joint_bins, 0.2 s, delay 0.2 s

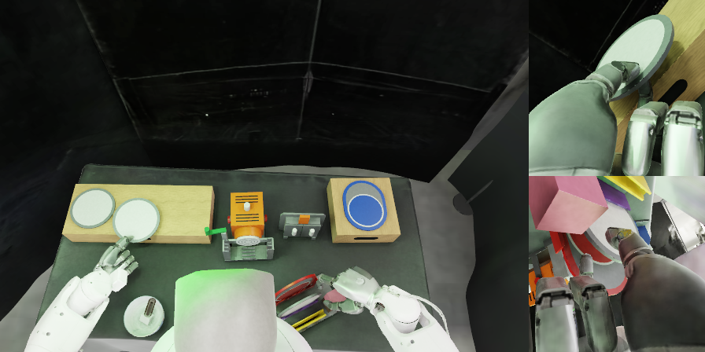R joints -55 -70 119 121 -117 -4 26, 269 -226 132, -1 47 -88, -92 -36 -18, 31, tips -49 -75 198, -46 -114 198, -26 -78 97, -6 -80 91, 13 -87 80. L joints -22 -56 91 107 9 -24 -15, 417 346 121, 85 -52 2, 7 7 -100, 4, tips -39 89 189, -40 101 189, -25 78 97, -4 81 92, 15 85 82. Camera 48 -43 1220, 48 0 -88, 4 -100 2

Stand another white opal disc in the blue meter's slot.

128 128 128 128 128 128 128 89 128 128 128 128 128 128 128 128 128 128 128 128 128 128 128 137 125 121 130 100 141 138 0 128 128 128 128 128 128 128 128 128 128 128 128 128 128 128
